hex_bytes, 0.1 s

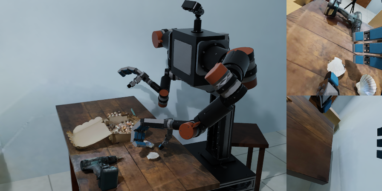R -117 728 2263, -74 62 -25, 34 2 -94, 141, tips -102 -34 150, -164 -200 127, -134 -218 125, -105 -237 123. L 50 788 1421, -16 91 -37, -98 -11 15, 60, tips -101 59 139, -111 134 142, -82 147 140, -54 161 136. Camera 859, 0 34 94, 100 0 0

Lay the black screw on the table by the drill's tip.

80080080080080080000E8008008008008008008008008008008008007FB7FC803800800800877800800800800800800800800800800800800
